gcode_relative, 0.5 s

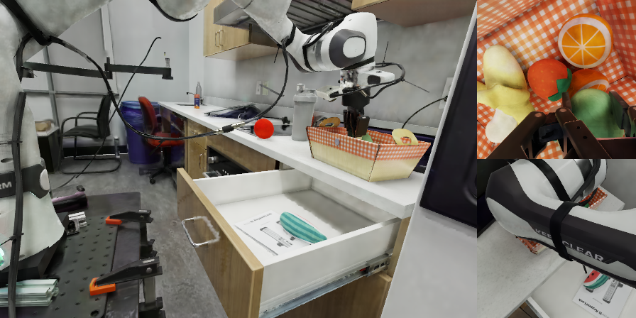R 824 59 264, 20 0 -98, 44 89 9, 44. Camera 213 -466 396, 38 88 -28, 93 -38 6

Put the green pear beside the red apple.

G91 G1 X-12.9 Y12.5 Z84.1 A1.9 B-0.7 C-9.5 S3.6
